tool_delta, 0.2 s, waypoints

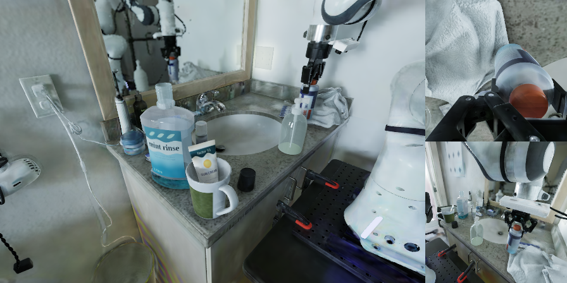R 366 230 783, 0 100 0, -71 1 -70, 58. Camera 379, -1 50 87, 100 1 0

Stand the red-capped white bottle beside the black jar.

R501501497499500499459
